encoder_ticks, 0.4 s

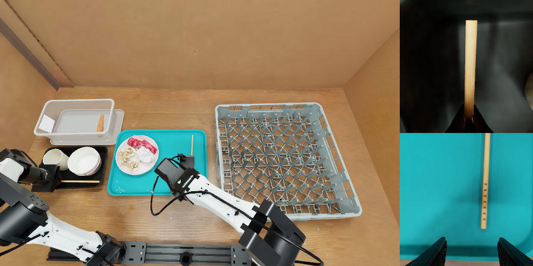R joints 55 100 66 -42 13 50, 246 18 80, 33 5 -94, 3 -100 -4, 41. L joints 52 115 77 -48 4 -39, 242 543 28, 10 0 -99, 99 2 10, 4. Camera 52 -38 842, 47 1 -88, 3 -100 0
2669,3186,2800,1575,2197,2621,41,2640,3360,2928,1502,2096,1606,4

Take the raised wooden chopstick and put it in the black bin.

2659,3206,2783,1588,2221,2629,42,2645,3366,2920,1512,2113,1614,0
